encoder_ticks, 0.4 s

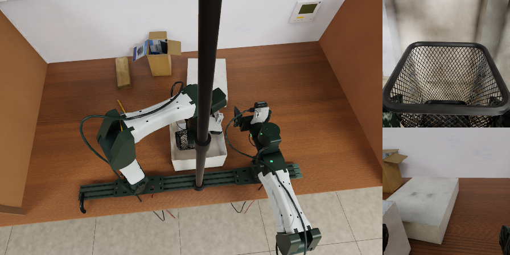R joints 6 0 0 -5 0 4, 240 -217 188, 99 12 -8, 12 -99 -5, 93. L joints -61 94 80 -78 -2 27, 145 3 170, 2 4 -100, -100 -4 -2, 73. Camera -190 34 890, 46 -3 -89, -9 -100 -2
2121,2052,2047,1992,2043,2088,93,1358,3119,2962,1160,2031,2360,73

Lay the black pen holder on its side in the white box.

2121,2052,2047,1992,2043,2088,93,1352,3142,2810,1305,2032,2369,32
